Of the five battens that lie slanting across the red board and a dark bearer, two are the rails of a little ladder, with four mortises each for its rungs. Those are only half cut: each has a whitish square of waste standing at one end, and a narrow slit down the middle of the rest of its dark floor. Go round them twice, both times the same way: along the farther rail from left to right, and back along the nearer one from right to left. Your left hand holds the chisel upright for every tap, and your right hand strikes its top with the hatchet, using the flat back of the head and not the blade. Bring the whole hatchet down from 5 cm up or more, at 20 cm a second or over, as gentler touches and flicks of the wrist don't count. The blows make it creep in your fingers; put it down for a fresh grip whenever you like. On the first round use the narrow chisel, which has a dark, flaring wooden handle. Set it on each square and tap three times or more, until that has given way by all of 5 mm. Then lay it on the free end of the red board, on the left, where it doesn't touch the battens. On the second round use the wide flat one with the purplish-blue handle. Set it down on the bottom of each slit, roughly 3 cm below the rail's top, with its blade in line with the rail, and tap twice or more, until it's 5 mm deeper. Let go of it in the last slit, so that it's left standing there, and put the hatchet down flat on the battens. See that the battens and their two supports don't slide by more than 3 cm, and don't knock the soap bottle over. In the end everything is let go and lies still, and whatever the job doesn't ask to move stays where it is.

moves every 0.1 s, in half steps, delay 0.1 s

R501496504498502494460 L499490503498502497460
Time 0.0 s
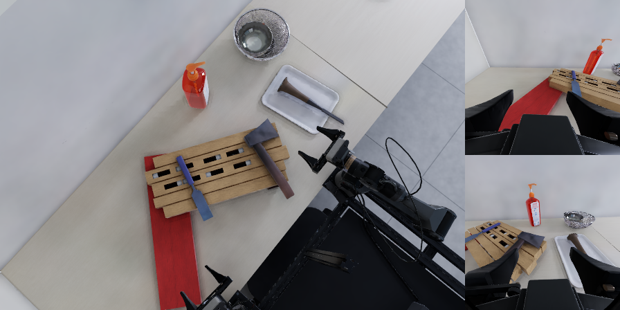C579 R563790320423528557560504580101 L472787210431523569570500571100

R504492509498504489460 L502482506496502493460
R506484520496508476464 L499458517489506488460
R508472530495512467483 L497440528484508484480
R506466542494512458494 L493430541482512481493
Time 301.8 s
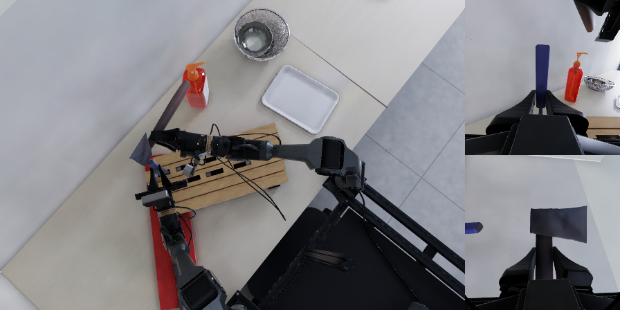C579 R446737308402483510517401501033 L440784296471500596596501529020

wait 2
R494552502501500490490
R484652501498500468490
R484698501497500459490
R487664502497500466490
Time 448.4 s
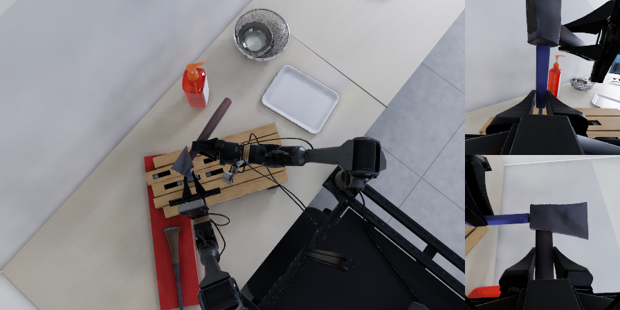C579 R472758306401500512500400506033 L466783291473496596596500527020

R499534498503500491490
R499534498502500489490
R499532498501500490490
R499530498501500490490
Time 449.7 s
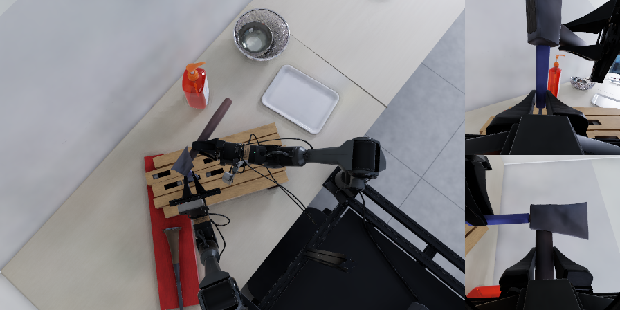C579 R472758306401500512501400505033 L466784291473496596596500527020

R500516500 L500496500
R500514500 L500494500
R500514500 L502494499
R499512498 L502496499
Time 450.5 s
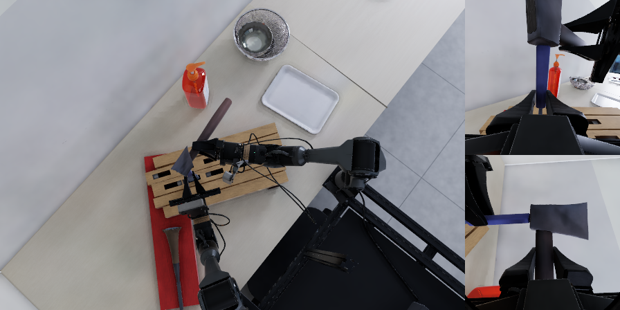C579 R472758306401500511500400505033 L466784291473497596596500527020

R500510500 L502496499
R502510499 L502494499
R500508500 L502494499
R500508500 L502496499
R500506500 L502496499
R500506500 L502494499
R500504500 L500496500
R500504500 L500496500
R500504500 L500496500
R500504500 L500496500
R500504500 L500496500
L500494500
R500476500501500504490 L500500500
R502448499502500511490 L500506500
R503420498501500516490 L500506500
R506400498502500521490 L502504499
R508384497502500525490 L502504499
R509374499501500531490 L502504499
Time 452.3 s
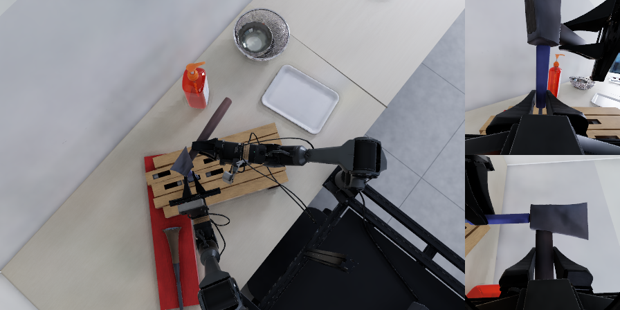C579 R472758306401503511498400503033 L466784291473497596596500527020

R511372498501500533490
R513364498498500537490
R513358498495500539490
R516352499495500542490
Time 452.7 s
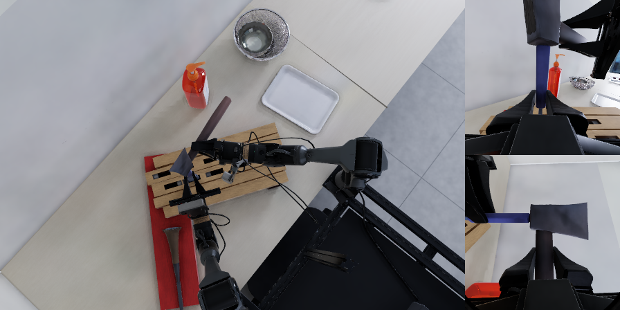C579 R472757305401505511495400500033 L466784291473497596596500527020

R516354499495500542490
R516354499493500543490
R516354499493500543490
R516356499493500543490
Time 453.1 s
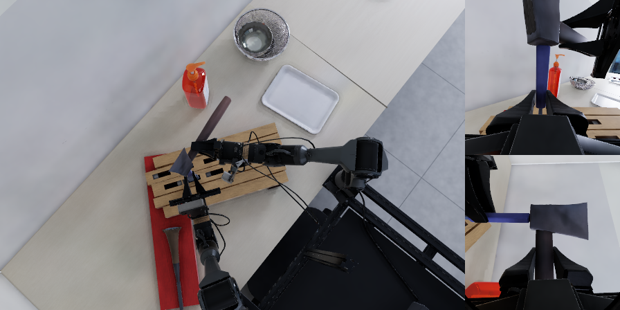C579 R472757305401505511495400500033 L467784291473496596596500527020

R516356499493500543490
R516356499493500543490
R516356499493500543490
R517356501494500545490
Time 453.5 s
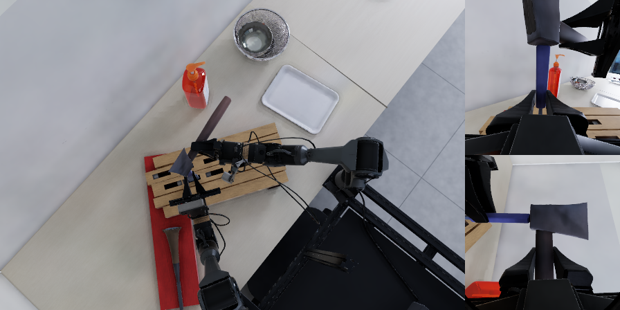C579 R472757305401506510494400499033 L467784291473496596596500527020

R517360503494500545490
R518368505493502543490
R517376508493502541490
R517384508492502539490
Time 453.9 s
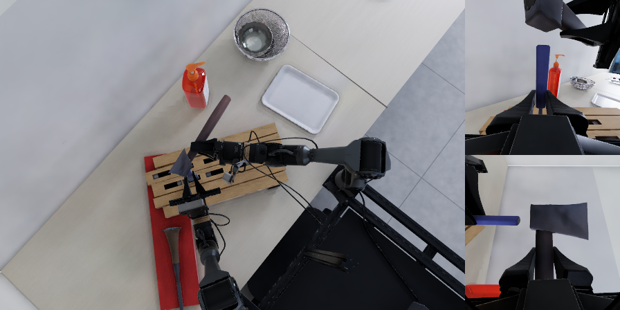C579 R472751304400502510497400499033 L467784291473496596596500527020

R516388509491502537490
R516392509491502537490
R516396509491502537490
R516396509491502537490
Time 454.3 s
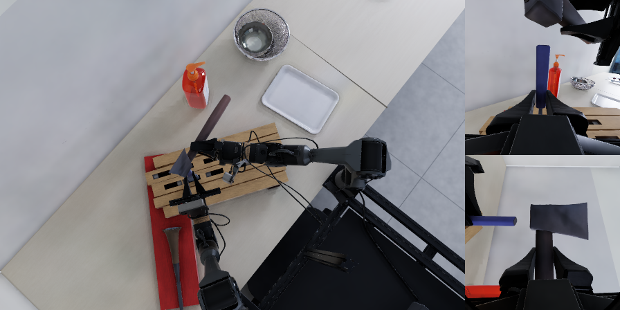C579 R472750304400502509498400498033 L467784291473496596596500527020

R516396509493502536490
R516404509493502533490
R513420506494502531490
R509448503497500521490
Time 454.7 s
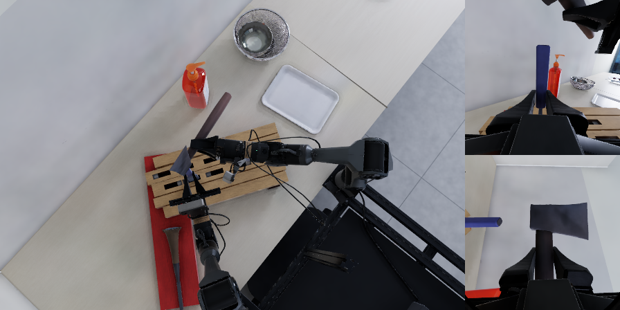C579 R473742304401493510507400500033 L467784291473496596596500527020

R504478502498500511490
hold
R497512502
R497512502
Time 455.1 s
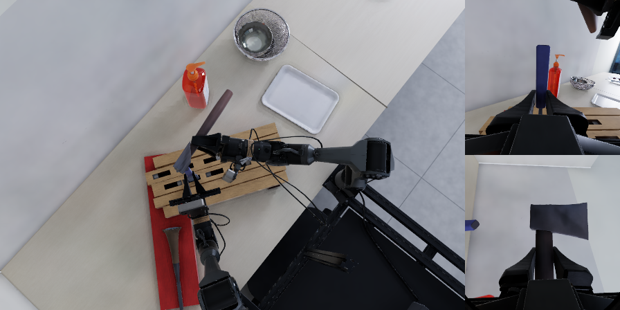C579 R473735304402485510515401502033 L467784291473496596596500527020

R497512502
R497510502
R497510502
R498510501
R498508501
R500504500
hold
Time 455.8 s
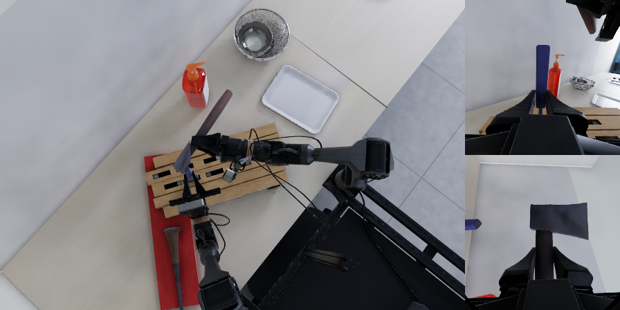C579 R473736304402486511515401502033 L467784291473496596596500527020

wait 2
R491556501499500488490 L500500500500500500490
R482656502498500468490
R482700502495500457490
R487664502497500463490
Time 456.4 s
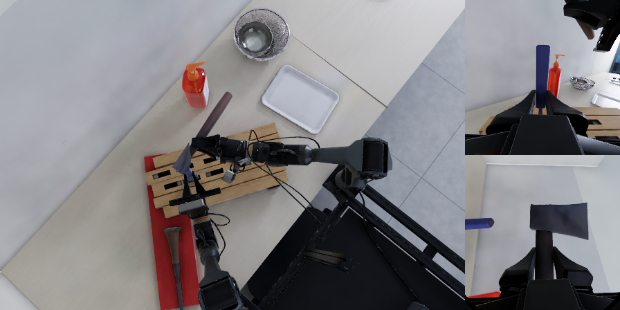C579 R473746305401492511508400503033 L467784291473496596596500527020

R496594501499500477490
R500530500503500491490
R499528498506500491490
R499530498506500491490
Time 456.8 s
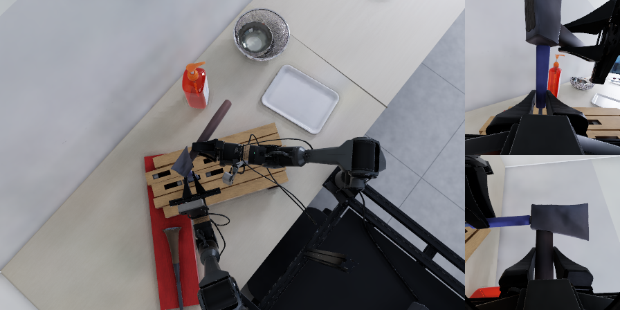C579 R472759305401501511500400507034 L466784291473496596596500527020

R499530498506500491490
R499528498504500492490
R500528500503500491490
R500526500502500492490
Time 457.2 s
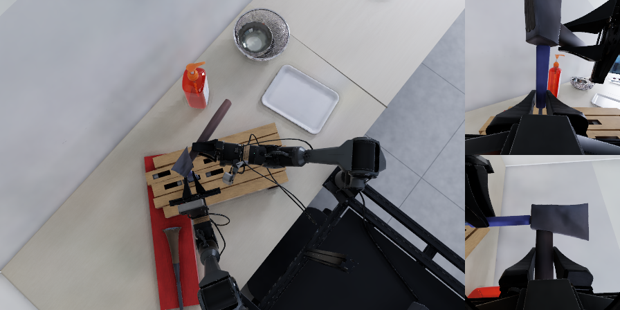C579 R472759305401501511500400505034 L466784291473496596596500527020

R499526498502500492490
R500524500500500493490
R500524500500500493490
R500522500500500493490
R499522498500500493490
R499520498500500493490
R500520500500500493490
R500518500500500493490
R500518500501500494490
R500518500
R500516500
R500514500
R500514500
R500514500
R500514500
R500512500
R500512500
R500512500
R500510500
R500510500
R500510500
R500510500
R500510500
R500508500
R500508500
R500508500
R500506500
R500506500
R500504500
R500504500
R500504500
R500504500
R500486500499500503490
R500468500499500506490
R503440501501500512490
R506412501502500518490 L500500500
R506388501501500523490 L500498500
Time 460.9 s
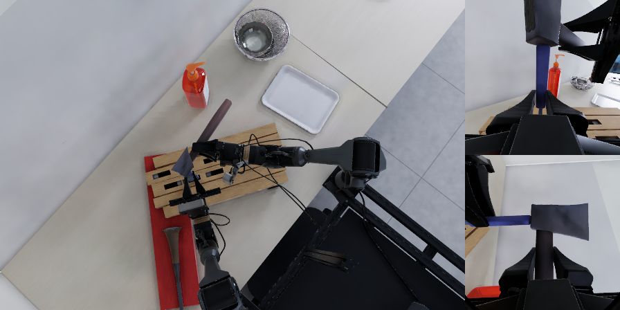C579 R472758305401501511499400503034 L467784291473496596596500527020

R517366501501500531490 L500492500503500501490
R527342501500500539490 L501486497506500501490
R526346499498500540490 L501488497
R522352500496500541490 L498488497
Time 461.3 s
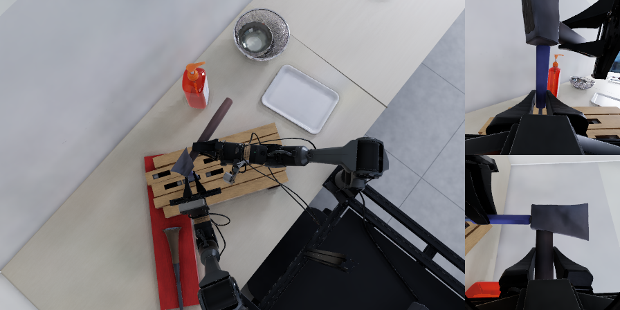C579 R473758305401505511495400501034 L467784291474496596597502526020

R519354499494500545490 L496488498505498497490
R517354501494500545490 L495488496505498497490
R517354501493498543490 L495490496505498497490
R516354499493498543490 L496490498505498497490
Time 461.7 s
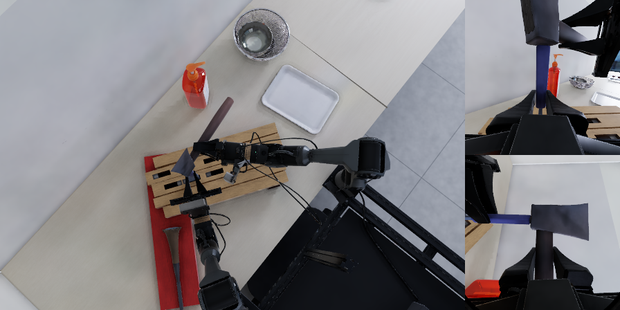C579 R473757305401506511494400499034 L467784291474496597597502526020

R526336499493500548490 L498486497509498499490
R523342499493500548490 L499486498507500503490
R548346499493500543490 L501476494509500506490
R571358498493500536490 L503468493511500509490
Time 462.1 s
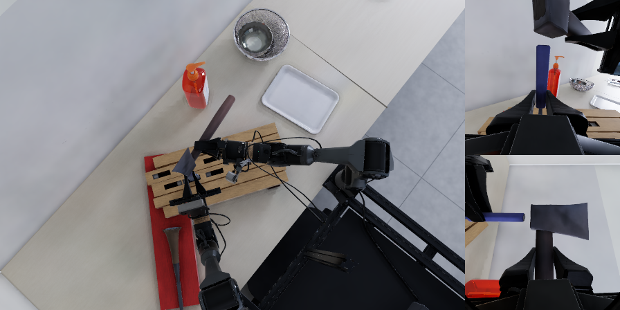C579 R475751305401503511497400499033 L467782291473495596596498527020

R568378498492500532490 L506470494511500509490
R572416500491502516490 L506466491511500509490
R577448499491502501490 L506462487512500511490
R558458500492502503490 L505472489509500511490
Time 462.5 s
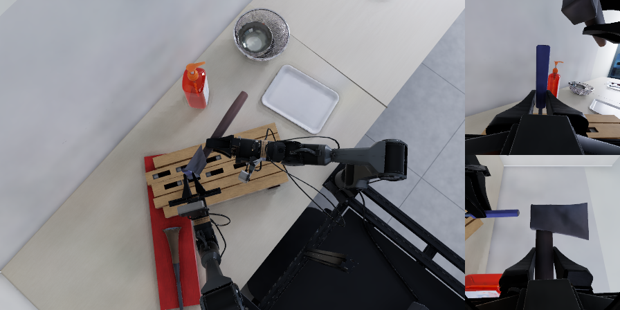C579 R485743304401503511497400500033 L467777290473491596596498527020

R539466500491502504490 L507468486511500509490
R523468502492502506490 L509460484512500511490
R516456502492502513490 L509454482515500512490
R508446502493502519490 L509452482515500512490
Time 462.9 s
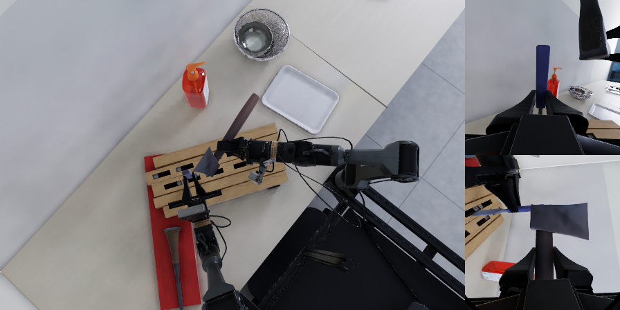C579 R492749304402518512482402501033 L468770288473486595596499527020

R501432502493502526490 L507466486512500511490
R501422502493500529490 L506478491508500509490
R500420500494500531490 L504492495506500508490
R498420501494500531490 L505498497504500507490
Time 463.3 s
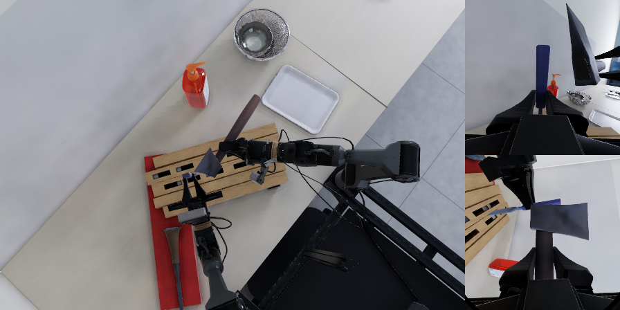C579 R493752304403522512478402502033 L469764286474481595596499527020

R498420501496502529490 L502502496503500508490
R498424501496502529490 L502502496503500508490
R498432501498500526490 L503500498504500507490
R499450498499500520490 L504498499504500507490
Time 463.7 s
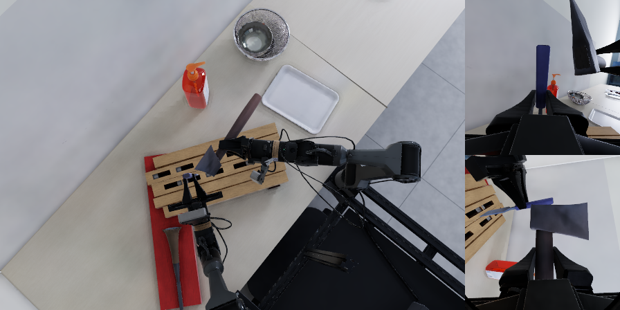C579 R493747304402516512484401504033 L469765286473481595596500527020

R499472498501500512490 L497496499506502506490
R497492499 L489496498505502504490
R497504499 L467496493503502505490
R499508498 L448496491
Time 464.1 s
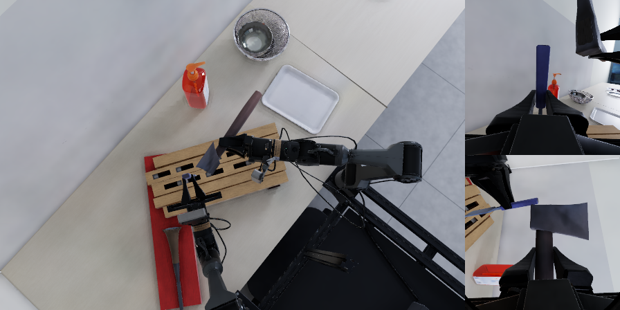C579 R492741305401509513492400504033 L467765285474482595596502527020

R499508498 L432498488501502504490
R499506498 L432500488499502503490
R499506498 L447504492
R499506498 L459510496497502499490
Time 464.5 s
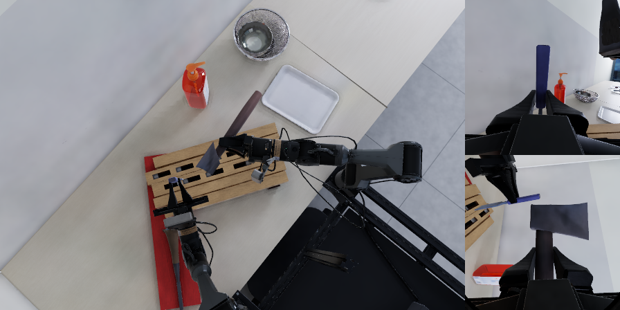C579 R492741305401509513492400504033 L457764282474482595596505528020

R497506499 L463514498497502499490
R498506501 L466516499494502499490
R499506498 L474514501
R499506498 L482516505
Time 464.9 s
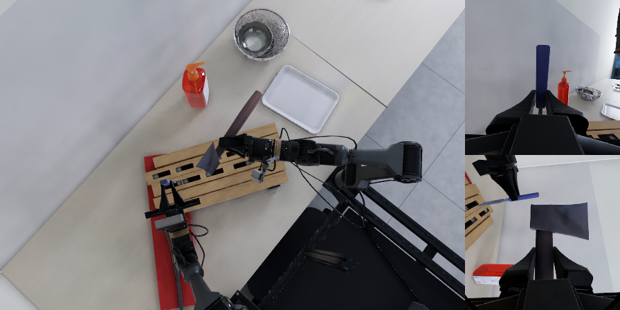C579 R492741305401509513492400504033 L451766281474484595596506527020

R500504500 L487520509497500495490
R500504500 L487522509497500495490
R500504500 L488522508497500495490
L488518508
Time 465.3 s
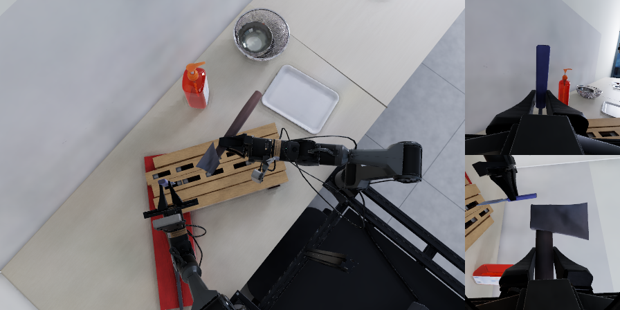C579 R492741305401509513492400504033 L450768281474486596596505527020

L488516508
L489516509498500497490
L491512508
L492508506
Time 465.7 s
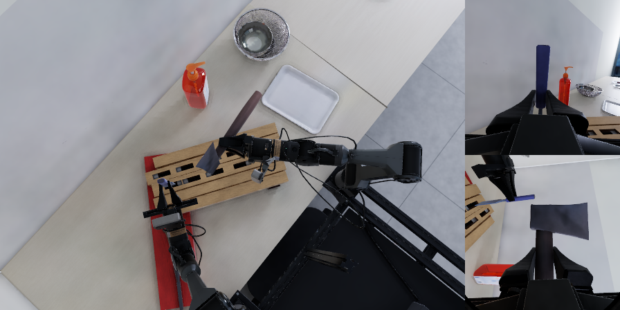C579 R492741305401509513492400504033 L450771281474488596596505527020

L493506504
L493504504
L494504506
L493504504
L493504504
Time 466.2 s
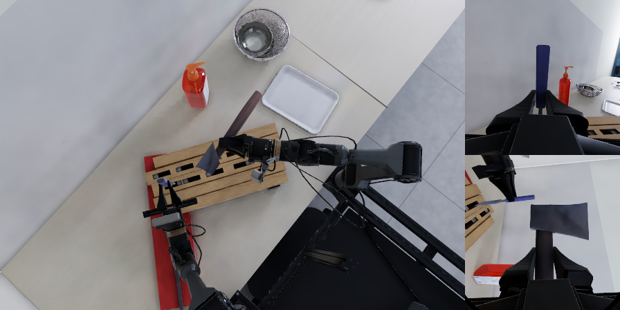C579 R492741305401509513491400504033 L449771282474488596596504527020

L497504502
L498504501
hold
hold
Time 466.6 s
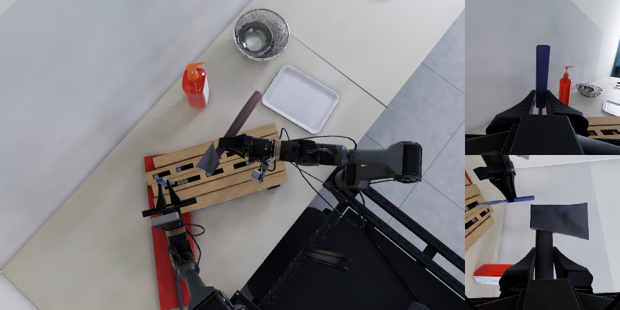C579 R492741305401509513491400504033 L449771282474488596596504527020

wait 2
R490496499499498503490
R480492499 L498502501
R456484496500498507490 L498506501
R437468496502498513490 L496510501
R425456495502496518490 L494516502499500498490
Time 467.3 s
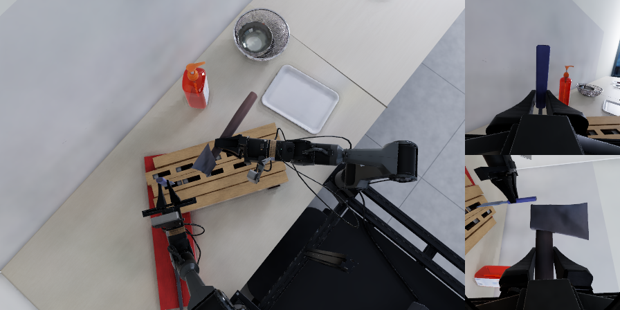C579 R488744304401511512490401504033 L449772282474489596596504527020

R420450491503496522490 L495520503
R417452488503496522490 L494524506498500497490
R418456485504496524490 L494528506498500497490
R421462486503496522490 L496526508498500497490
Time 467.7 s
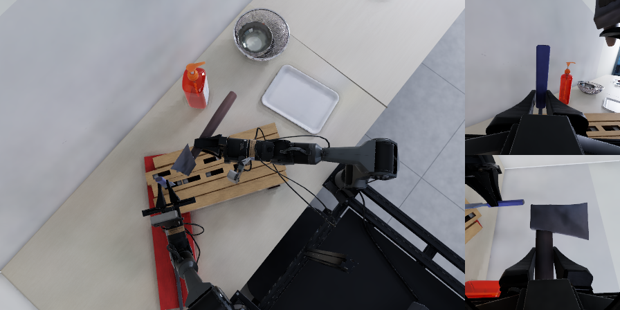C579 R474741303401504510496400503033 L447777283473492596596502527020

R429466487502496521490 L497520507
R447466490501496519490 L498514504502502499490
R460466491502498518490 L499508503502500499490
R470464491502498518490 L499506503
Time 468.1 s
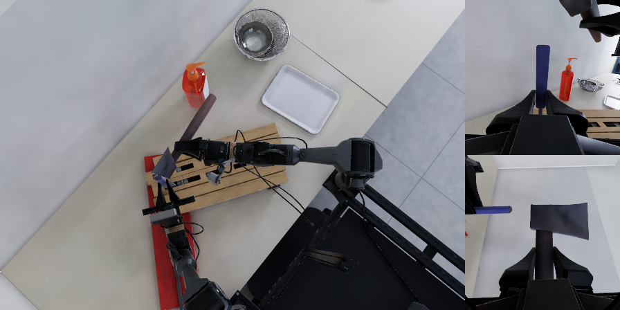C579 R461743302400499508501400502033 L447781284473495596596501527020

R474460491502498518490 L501506502
R480460492502498518490 L501506502
R486460493501498516490 L500506500502500499490
R491460494500498514490 L500504500
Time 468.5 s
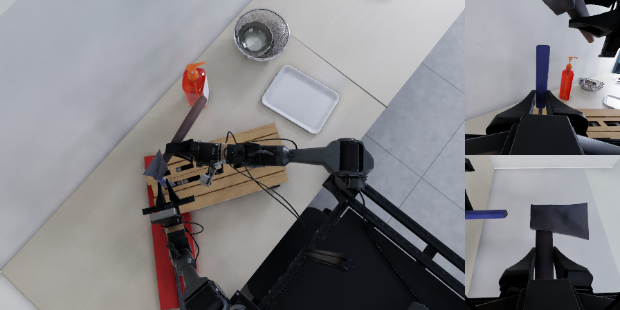C579 R455743301400496507504400502033 L446782284473495596596501527020

R494458494500498514490 L500504500
R493458493500498514490 L501504502
R493458493501498516490 L501504502
R497458492503500515490
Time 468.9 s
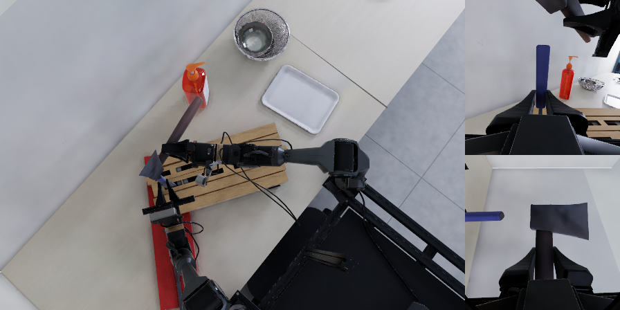C579 R452744300400495506505400502033 L446783284473496596596500527020

R503458493502500513490
R507458496501500512490
R508456497501500512490
R510454501501500512490
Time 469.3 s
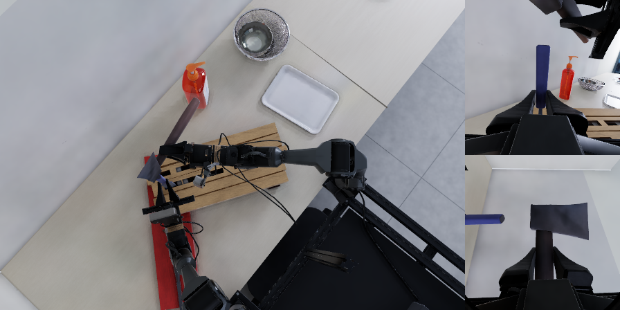C579 R451745299400494505506400501033 L446783284473496596596500527020

R510456501501500512490
R510460501499500510490
R509468499501500509490
R507476500500500507490
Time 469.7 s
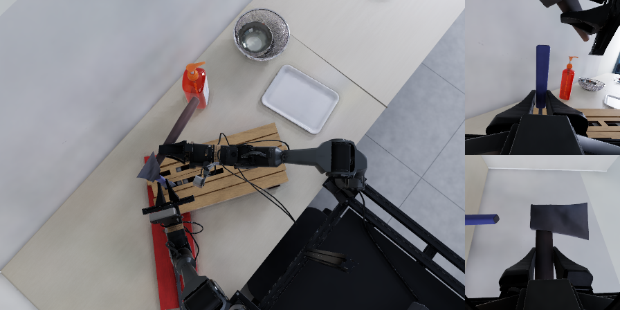C579 R451742299401491505509400501033 L446783284473496596596500527020

R506484501
R503494501
hold
R498506501
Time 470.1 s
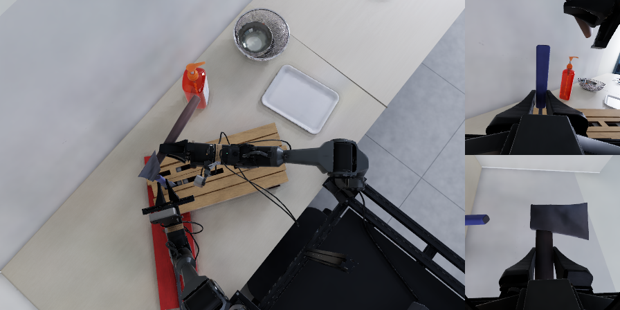C579 R452738299401488505512401501033 L446783284472495596596500528020

R498508501
R497506499
R499506498
R500506500
R498506501
R498506501
R498506501
R491556497500500486490 L500500500500500500490
R481652493500500464490
R481698493499500455490
R483672492500500461490
R489616495499500474490
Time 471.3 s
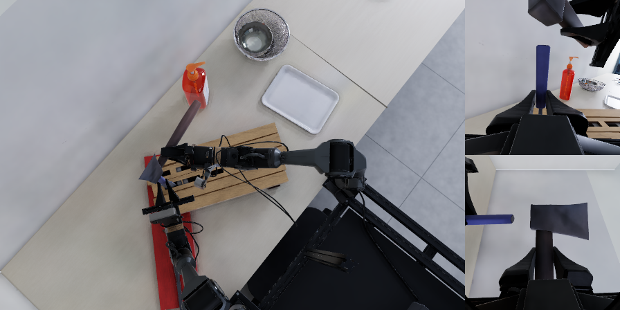C579 R451753299400499505501400502033 L446783284472496596596500528020

R496548498501500487490
R498540497505498489490 L503492501
R498540497505498489490 L502492499
R498540497504498488490 L502492499
R498540497505498489490 L503494501
R498538497505498489490 L502494499
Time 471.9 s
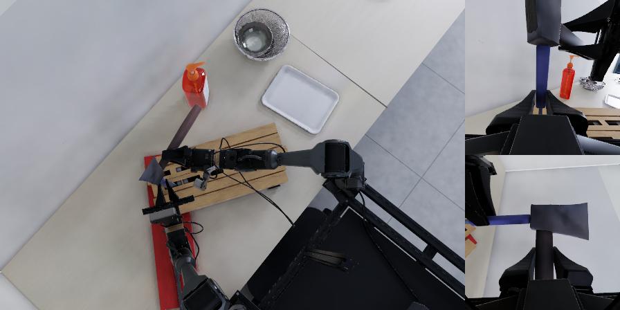C579 R451758299400502506498400504033 L446784284472496596596499528020

R498536497503498491490 L502494499
R499534498502500489490 L502494499
R499532498501500490490 L500494500
R499532498501500490490 L500494500
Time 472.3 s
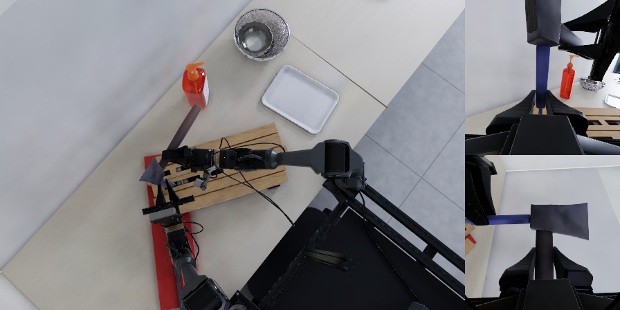C579 R451758299400502505498400503033 L446784284472496596596500528020

R499530498502500492490 L502494499
R499528498502500492490 L502496499
R499526498502500492490 L500496500
R499526498502500492490 L500496500
R499524498502500492490 L500496500
R499524498502500492490 L500494500
R499522498503500493490 L500494500
R499520498501500494490 L500494500
R499520498501500494490 L500496500
R499518498501500494490 L500496500
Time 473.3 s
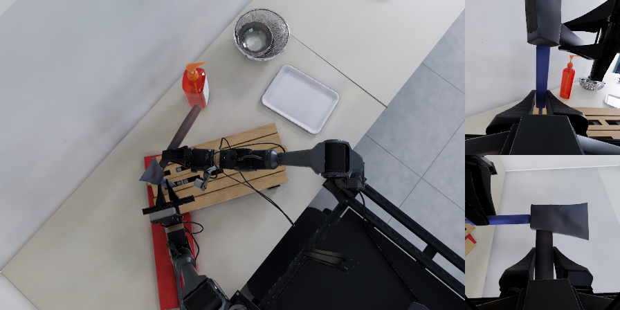C579 R451758299400502505498400503033 L446784284472497596596500528020

R499518498501500494490 L500496500
R499516498 L500496500
R499516498 L500496500
R499516498 L502496499
